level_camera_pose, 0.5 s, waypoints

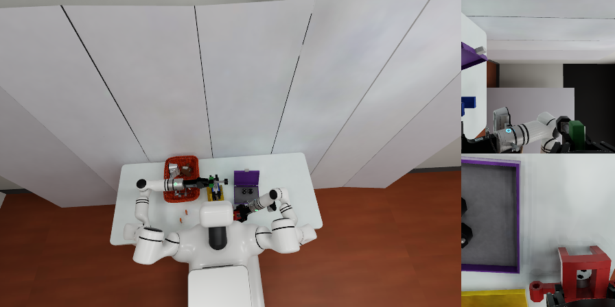R 37 1367 388, -58 81 -9, 16 0 -99, 54. L -91 1101 474, 100 1 7, 1 -100 0, 15. Camera 1420, 0 87 50, 100 0 0
R509842347442581491516500401054 L477775369600501507501400500015

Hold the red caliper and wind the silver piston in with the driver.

R510836347443581491518502402013 L476773368598519507517404524000
